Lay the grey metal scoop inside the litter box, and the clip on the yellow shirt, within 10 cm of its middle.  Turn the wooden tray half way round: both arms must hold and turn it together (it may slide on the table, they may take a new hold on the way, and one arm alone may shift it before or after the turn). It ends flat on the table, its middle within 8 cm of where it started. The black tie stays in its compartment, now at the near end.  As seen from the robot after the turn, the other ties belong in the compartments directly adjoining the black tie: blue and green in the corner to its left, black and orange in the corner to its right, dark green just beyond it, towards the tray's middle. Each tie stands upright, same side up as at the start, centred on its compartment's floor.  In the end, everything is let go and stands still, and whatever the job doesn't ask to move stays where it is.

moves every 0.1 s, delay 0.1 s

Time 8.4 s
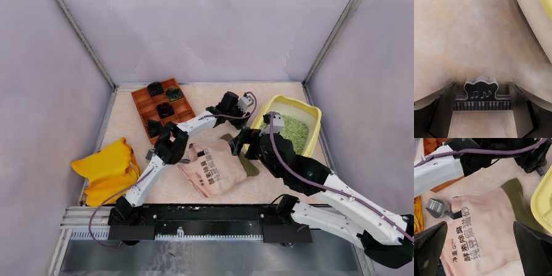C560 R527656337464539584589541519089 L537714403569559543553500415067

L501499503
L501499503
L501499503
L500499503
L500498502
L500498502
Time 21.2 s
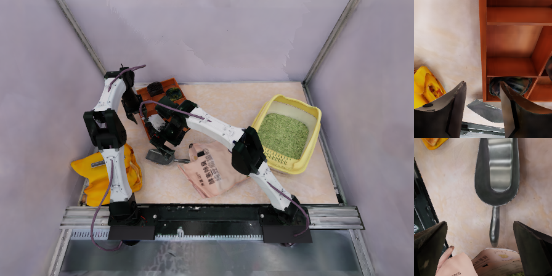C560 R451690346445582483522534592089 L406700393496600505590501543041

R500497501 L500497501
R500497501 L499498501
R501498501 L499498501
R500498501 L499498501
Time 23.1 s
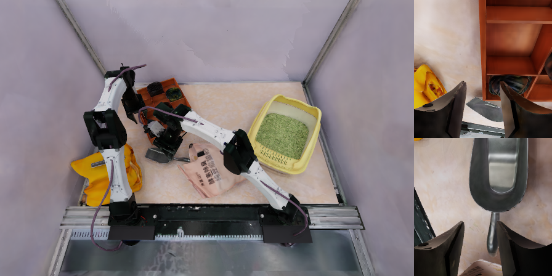C560 R450702346453585478519535592043 L406699393495600506590502543041

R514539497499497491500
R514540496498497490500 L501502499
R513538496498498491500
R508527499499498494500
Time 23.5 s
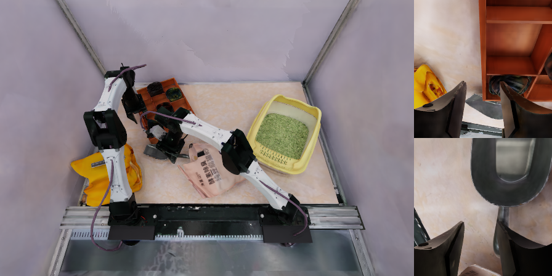C560 R453707345458587476519534592043 L406699393495600506590502543041

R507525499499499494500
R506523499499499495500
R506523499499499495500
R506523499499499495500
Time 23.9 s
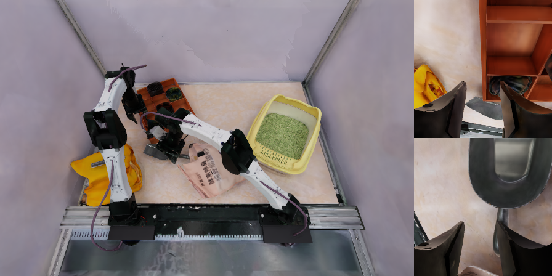C560 R453708345458588476519534592043 L406699393495600506590502543041

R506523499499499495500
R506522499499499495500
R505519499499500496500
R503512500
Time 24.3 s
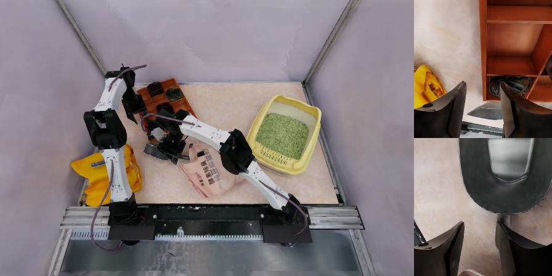C560 R454711345460588475519534592043 L406699392495600505590502543041

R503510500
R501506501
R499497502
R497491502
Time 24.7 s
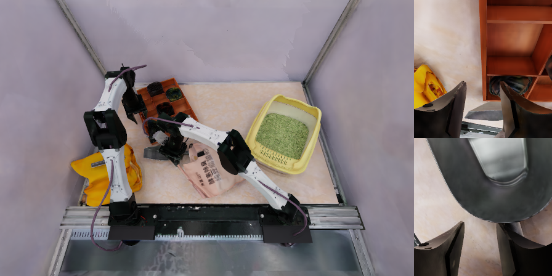C560 R455716345464590474520534592042 L406699392495600505590502543041

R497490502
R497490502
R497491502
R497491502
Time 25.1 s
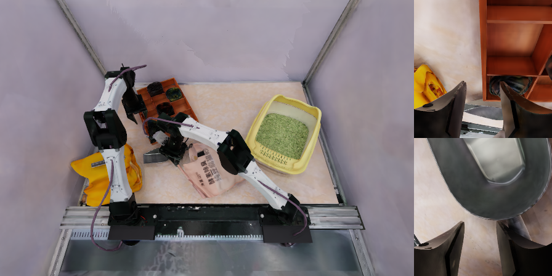C560 R455716345464590474520534592042 L406699392495600505590502543041

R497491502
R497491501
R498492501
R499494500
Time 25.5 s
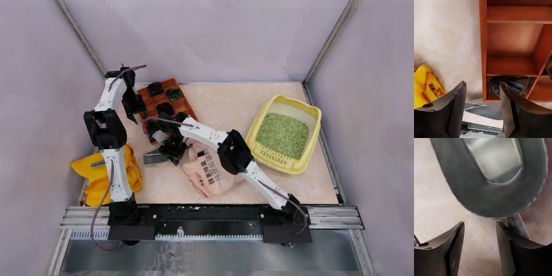C560 R455716345464590475520534592042 L406699392495600505590502543041

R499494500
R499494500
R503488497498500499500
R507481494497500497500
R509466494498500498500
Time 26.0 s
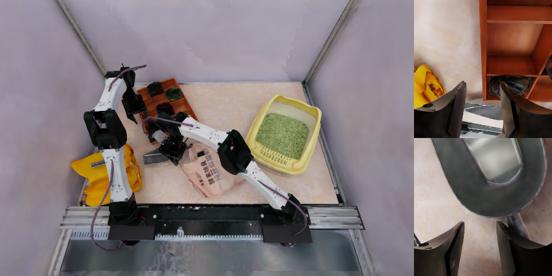C560 R454714345463589475520533592042 L406699392495600505590502543041

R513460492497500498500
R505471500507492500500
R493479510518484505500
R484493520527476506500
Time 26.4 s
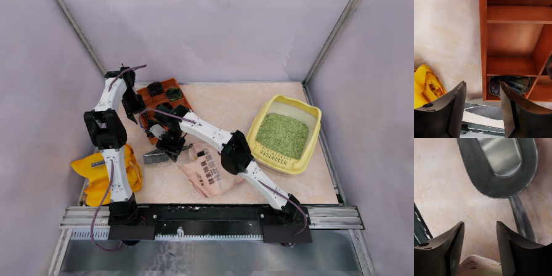C560 R454703347460589478516531594042 L406699392495600505590502543041

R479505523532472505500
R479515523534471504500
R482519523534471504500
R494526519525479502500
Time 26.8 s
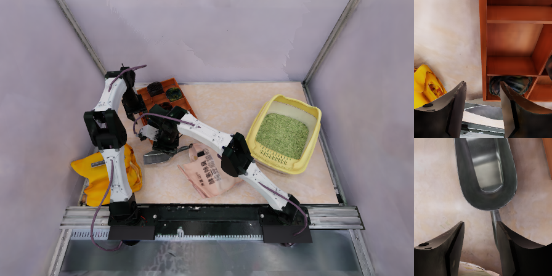C560 R448701351457590490491506599042 L406699392495600505590502543041

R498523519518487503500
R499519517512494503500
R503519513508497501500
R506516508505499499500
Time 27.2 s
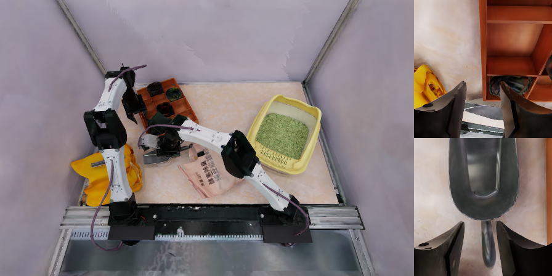C560 R447708353457590497476493597042 L406699392495600505590502543041

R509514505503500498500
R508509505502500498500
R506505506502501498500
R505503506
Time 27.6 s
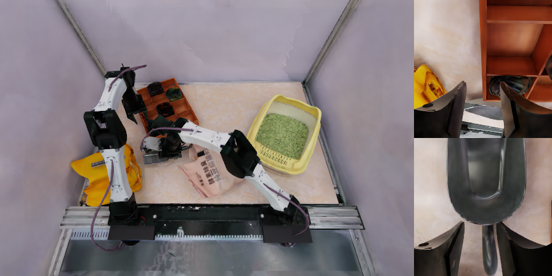C560 R448711353458591497475492596042 L406699392495600505590502543041

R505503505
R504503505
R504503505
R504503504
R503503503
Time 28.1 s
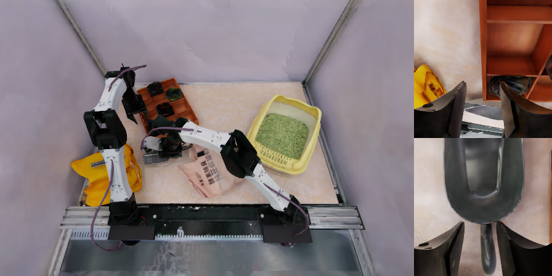C560 R449711354458591498475491597042 L406699392495600505590502543041

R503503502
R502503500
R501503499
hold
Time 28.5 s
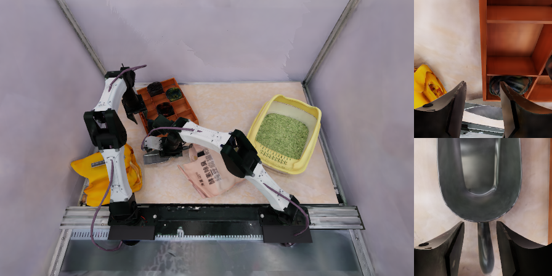C560 R449711355459591499476490597042 L406699392495600505590502543041

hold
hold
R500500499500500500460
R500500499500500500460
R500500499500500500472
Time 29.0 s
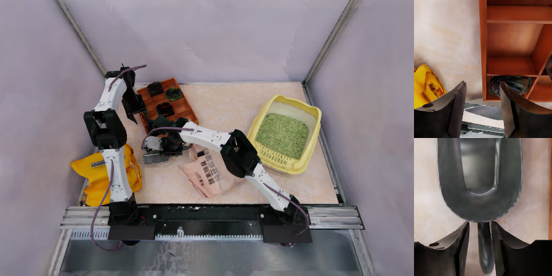C560 R449712355459591499476490597023 L406699392495600505590502543041

R500500499500500500485
R500500499500500500485
R500500499500499500485
R503497498499499499490 L499490496498499500500
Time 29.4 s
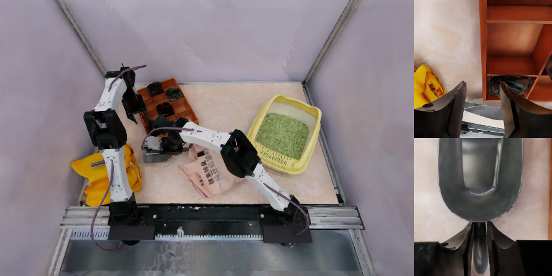C560 R449712355459591499476490597016 L406699392495600505590502543041

R505494498498499498490 L497479491497498500500
R503484501497499499490 L488470486499496500500
R502473504496500500490 L479467482501494500500
R500459507497500503490 L476476479500493500500
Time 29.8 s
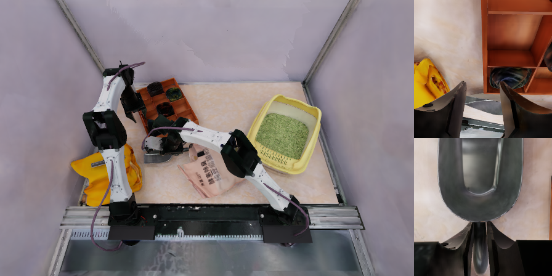C560 R450710355460592499475491596016 L406694391495600505590502543041

R499456508496499504490 L474484478499493500500
R507458500495499503490 L482495485498495500500
R512456494494498503490 L491504491497498499500
R519458486493498501490 L496506496
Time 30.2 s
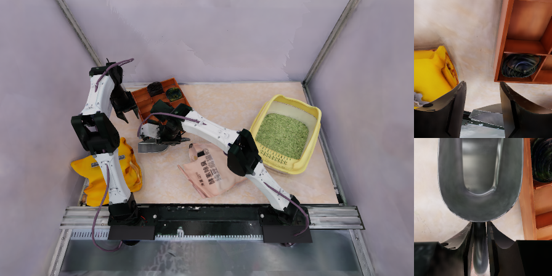C560 R449693359454589501477487597016 L400687386494600507587502549041

R525447481494498501490 L496505497
R522436482497498504490 L496505498
R519431483499498506490 L495505498
R512443488500498507490 L496504498
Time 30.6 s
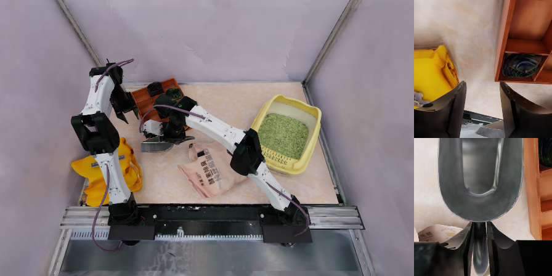C560 R456683356456590497477492597016 L400688386494600506587502549041

R506460493500498506490 L496504498
R503481494499499503490 L498504499
R501492496 L499504499
R500497497 L501504499
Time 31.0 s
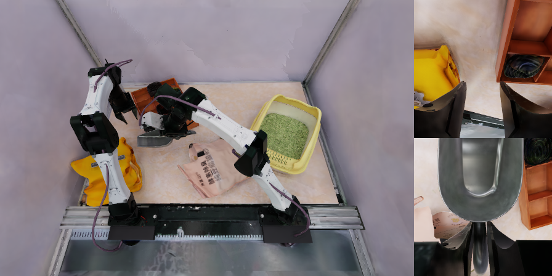C560 R458671354451587499476488596016 L399688385494600506587502550041

R500496497 L501504499
R499496497 L501503499
R499496497 L501503500
R499496498 L501502500
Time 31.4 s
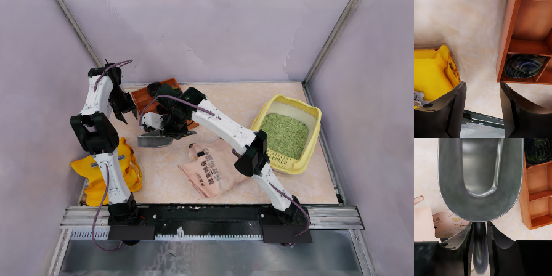C560 R458671354451587498476488596016 L399688385494600506587502549041

R499496498 L500502500
R499496500 L500502500
R499497501 L500502500
R499498501 L500502500
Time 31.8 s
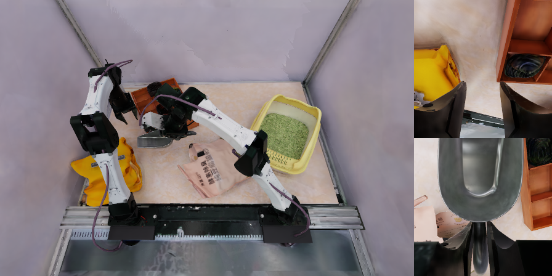C560 R458671353451587497476490596016 L399688385495600506587502549041

R499498501
hold
hold
hold
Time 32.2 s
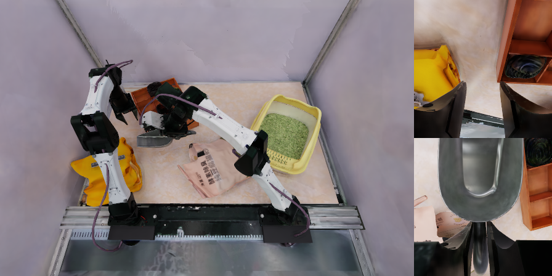C560 R458670354450587497476489596016 L399689385495600505587502549041

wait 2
R507500504501504502490 L507500509501501500500
R514498509502509503490 L515501517501502500500
R539497512502519503490 L521514527503505501500
R557489518503529504490 L527526532504506501500
R574489520504536503490 L524528519501506500500
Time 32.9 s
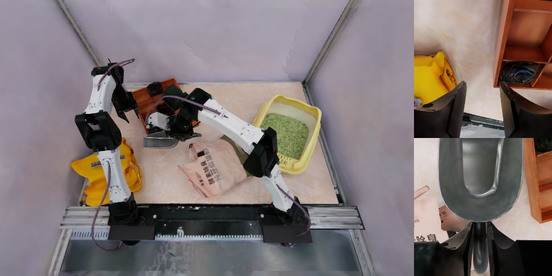C560 R467672353452588498483493598016 L401692389495600505588502547041

R580490522504540502490 L516524511501504500500
R581497521503541500490 L507512506
R581505518500541498490 L502504504
R582510517499541497490 L502498505503500501500
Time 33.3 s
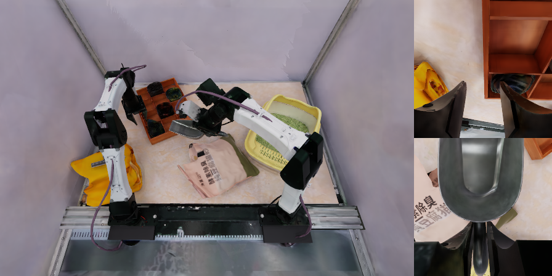C560 R495667357454587517519492598016 L406700391496600502590503543041

R585512515498541496490 L502497506504500501500
R586510514499541496490 L502497505503500501500
R586509514499541496490 L502497505503500501500
R586509513499540495490 L502496503
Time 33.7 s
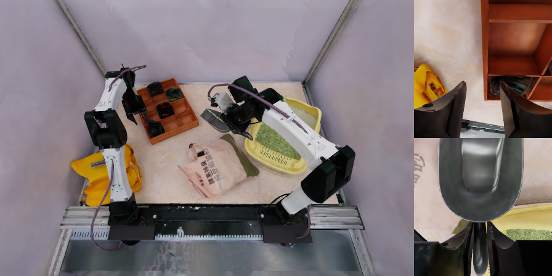C560 R524667360465588531556493583016 L406700392496600503590503543041

R587510512498540495490 L502496502
R587513510496539495490 L502496501
R588514507495539495490 L501496500
R589514507495539495490 L501495500
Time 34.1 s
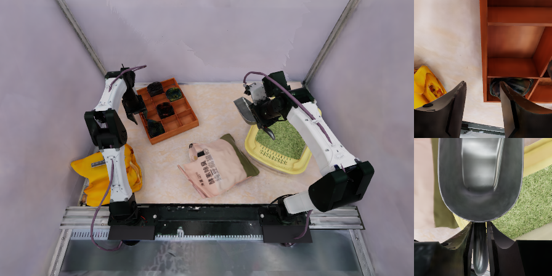C560 R552666364480588543584493554016 L406700393495600504590502543041

R589513508496538495490 L501495500
R581519509497535495490 L501495500
R573526513499532495490 L501495500
R547540513499521496490 L500495500
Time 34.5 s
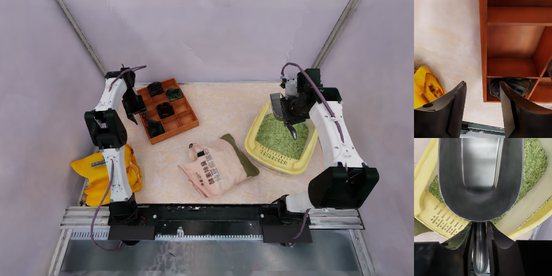C560 R579667364499589546598492518016 L406700392495600504590502543041

R527553513499512497490 L499497500
R511562508498506498490
R506562509499504498490
R505560511500503497490
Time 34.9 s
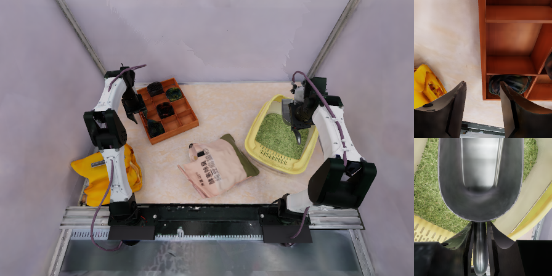C560 R588679364505590544599491507016 L406699393495600506590502543041

R505559512501503497490
R505556511501503497490
R506553510501503497490
R505546507501503497490
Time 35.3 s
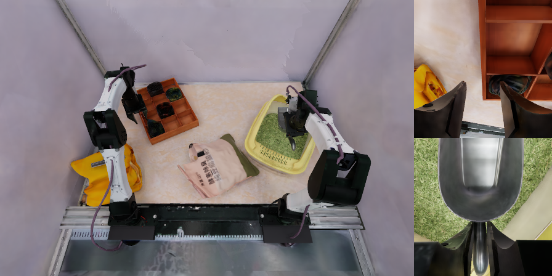C560 R587694365505590543599491506016 L406699393495600506590502543041

R504541504500503497490
R504534499498502498490
R504529496496502498490
R504523496496503498490
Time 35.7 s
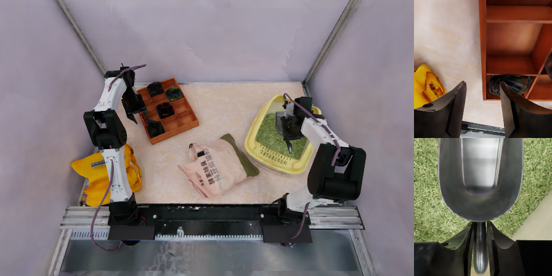C560 R587702366505590544599491506016 L406699393495600506590502543041

R503521495496502498490
R503519495497502498490
R503519494497502498490
R503518494496502498490
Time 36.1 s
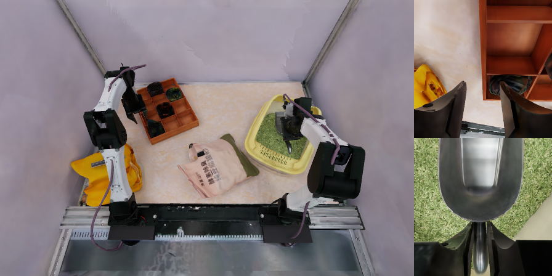C560 R588703366505590544599491506016 L406699393495600506590502543041

R503517495496502498490
R503515495497502498490
R503510497498502498490
R502504498
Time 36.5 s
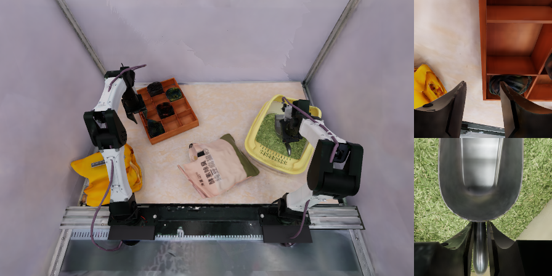C560 R588707364506591541599491506016 L406699393495600506590502543041

R502499502
R501499502
hold
hold
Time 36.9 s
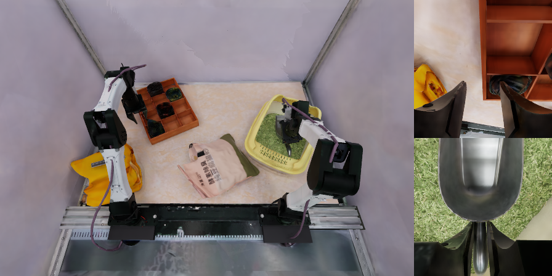C560 R589707364508591541599489504016 L406699393495600505590502543041

hold
hold
R500499500500500500527
R499499500500500500527
R500499500499500500524
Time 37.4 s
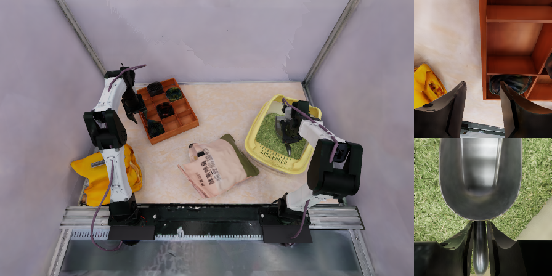C560 R589707364508591541599489504029 L406699392495600505590502543041

hold
hold
hold
hold
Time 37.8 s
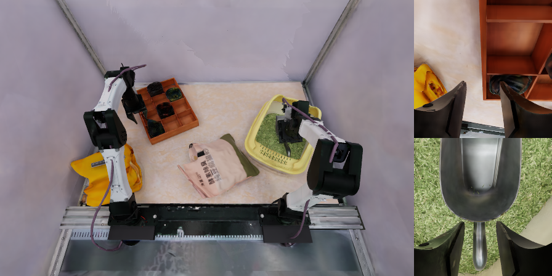C560 R589707365508591541599489504042 L406699392495600505590502543041

R499492494497500501500 L500507505502500500500
R498483489495500501500 L499513510504500500500
R498460489495500501500 L499523509504499500500
R498439490497500501500 L499531507
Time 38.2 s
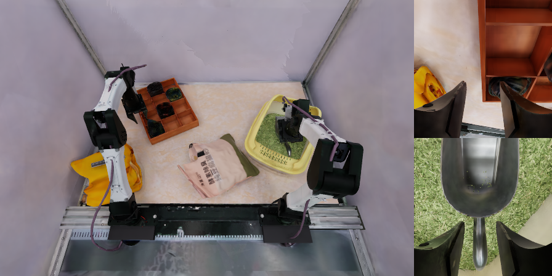C560 R589705364508592539599490504042 L406700393495600507590502543041

R498422492 L500531502501499500500
R498415489 L500526503501499500500
R497428484496500501500 L501518502
R496443479493500501500 L500515499500500500500
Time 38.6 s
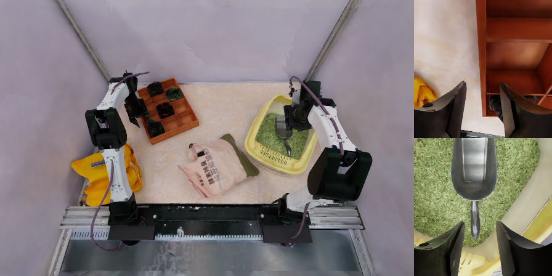C560 R589681368508590543599489503042 L406708393495600506590502543041

R496463482494500501500 L500512498
R497476488496499500500 L500507499
R497491491497499500500 L500506500
R497499493497499500500 L500506499
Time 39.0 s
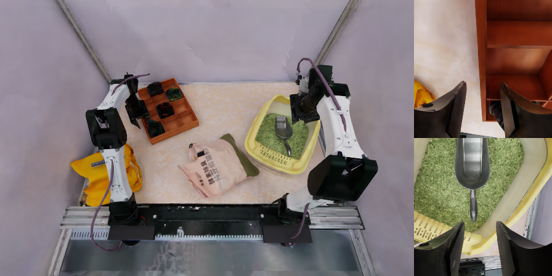C560 R590667366509590543599489503042 L406710393495600506590502543041

R497502494497499501500 L500506499
R497502496 L500506499
R497502497 L500505499
R497501498 L500503500
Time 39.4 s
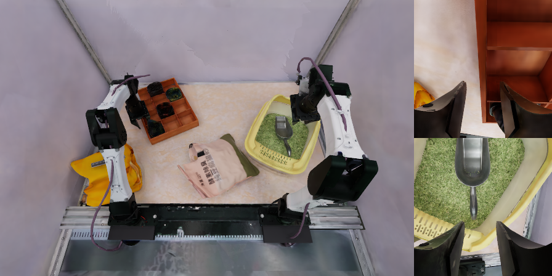C560 R589667365509591541599489503042 L406711393495600505590502543041

R497500498
R498500499
R498500500
R498500501
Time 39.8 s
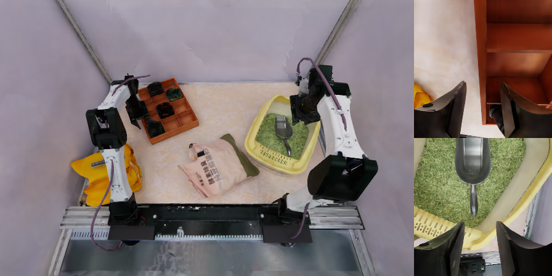C560 R589667364508591540599489503042 L406711393495600506590502543041

R498499501
hold
hold
hold
hold
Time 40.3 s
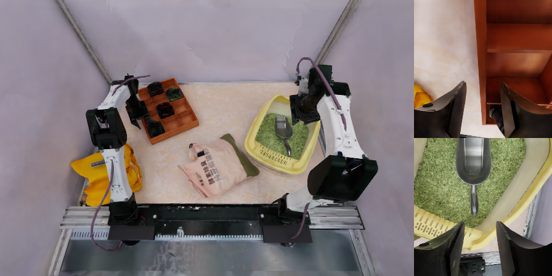C560 R589667365508591541599489504042 L406711393495600506590502543041

hold
L500500499500500500460
L500500499499500500460
L500500500500500500474
L500499500500500500494
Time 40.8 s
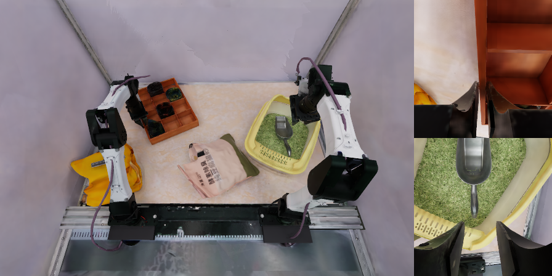C560 R589667365508591541599489504042 L406711393495600505590502544007

L499499500500500500494
L499499500500500500494
R491501506503499500500 L501497499
R481501512506498500500 L502496498502500500494
R456504519510496502500 L505496490
R438508523512495503500 L507496483
R425511523513495504500 L508497479500500500494
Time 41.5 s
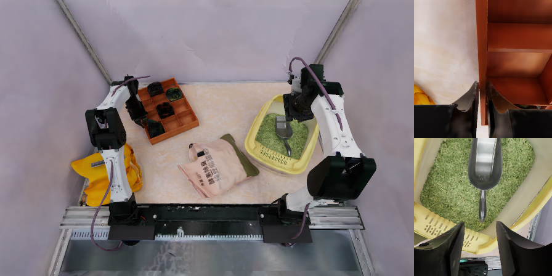C560 R580668368504590543599490510042 L406711392495600507590501545007

R422507523515497505500 L508498478498500500494
R424505525517499506500 L508498484
R425506526517500506500 L507498487
R425509528516500506500 L506498489497501499494
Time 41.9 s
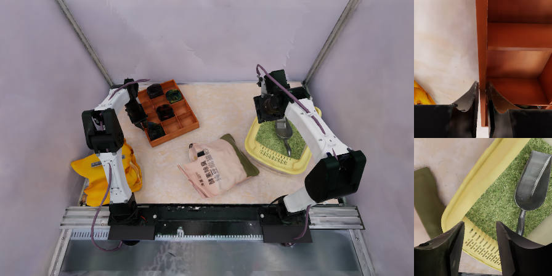C560 R553671372494585552598494521042 L407711389494599509589501546007

R424512529515500506500 L506498489497501499494
R424515530514500506500 L506498489497501499494
R424513530515499507500 L506498489497501499494
R423508531516499507500 L505498490497501499494
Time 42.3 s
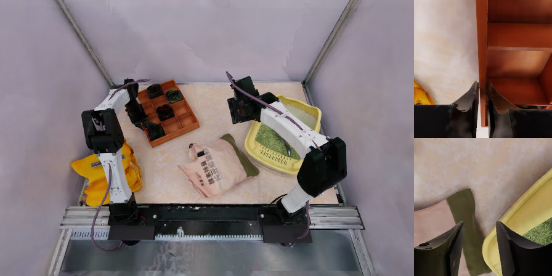C560 R527677377486580558596495529042 L407711388494599509589501546007

R421501534518499508500 L505498491496501499494
R419496536519499509500 L505498491496501499494
R418494535519498510500 L505498492497501499494
R419495534518498510500 L504498492497501499494
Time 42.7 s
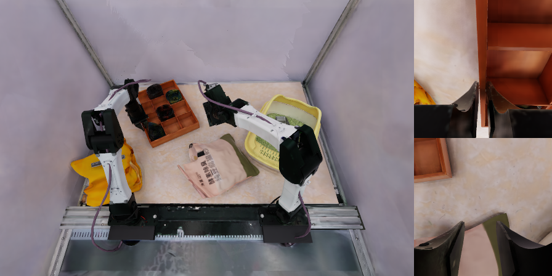C560 R502683383479574564593496536042 L407711388494599509589501546007

R419496533517498510500 L503498493497502499494
R420500533517498510500 L502498493497502500494
R422504531517497510500 L501498494497502500494
R435510527515497509500 L500498496
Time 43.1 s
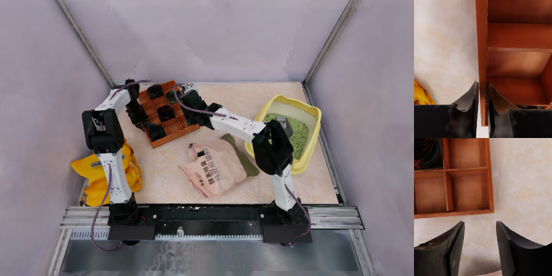C560 R476688389469565570590497543042 L408711387494600507589502546007

R448513523514497508500 L499498498
R467509518511499505500 L498498501
R480503516509500503500 L497498503
R488492514508501503500 L497499503
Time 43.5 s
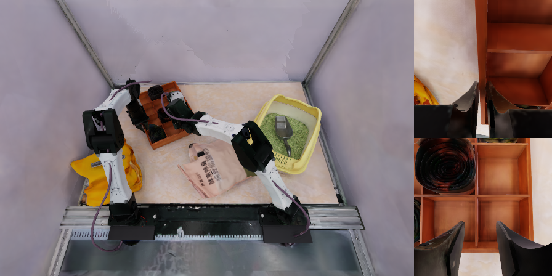C560 R461698392464560571588497547042 L409711385495600505589503545007

R493485512507502504500 L498499503
R495484510507502504500 L498499503
R496485509506502503500 L498499503
R497486509506502503500 L498499504
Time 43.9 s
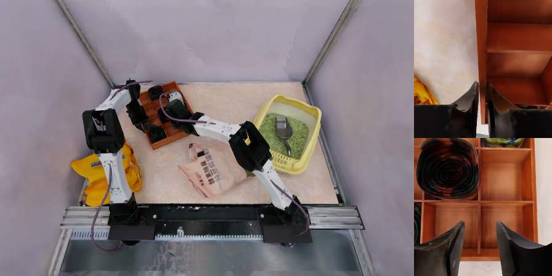C560 R459699394463559572588497547042 L409711385495600504589503545007

R497487509506502503500 L498499504
R497489507505501503500 L498499504
R498491505504501502500 L498499504
R499495503 L499499504
